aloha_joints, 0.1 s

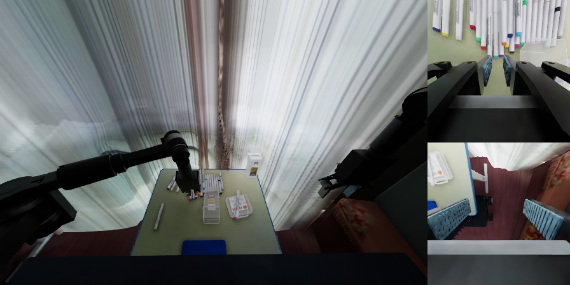R joints 17 6 -112 99 105 28, 372 -430 273, 0 1 -100, 1 -100 -1, 84. L joints 8 76 -76 108 -81 115, 499 112 89, 20 1 -98, 3 -100 -1, 20. Torso joints 243. Base. Camera 108 1 739, 78 0 -63, -1 -100 -1
[0.147, 1.319, -1.326, 1.889, -1.415, 2.015, 0.24, 0.299, 0.099, -1.947, 1.724, 1.830, 0.489, 1.00, 0.243, 0.000, 0.000, 0.000]

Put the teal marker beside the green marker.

[0.155, 1.342, -1.267, 1.866, -1.415, 2.055, 0.24, 0.299, 0.099, -1.947, 1.724, 1.830, 0.489, 1.00, 0.243, 0.000, 0.000, 0.000]
